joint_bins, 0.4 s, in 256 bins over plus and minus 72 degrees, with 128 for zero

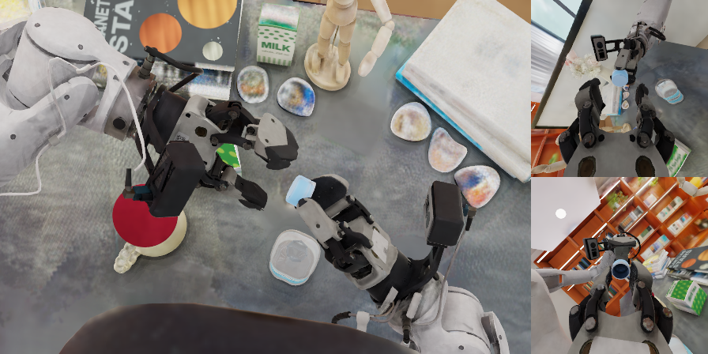R joints -104 -73 79 -113 -13 -44 22, 328 -41 284, 50 75 43, 72 -8 -69, 31. L joints 38 -50 -37 -93 111 -47 56, 344 -1 292, -29 -93 -22, -63 35 -69, 58. Camera 183 -14 1022, 21 3 -98, 13 -99 0

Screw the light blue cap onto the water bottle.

128 128 128 128 128 128 128 38 124 127 137 126 119 133 119 120
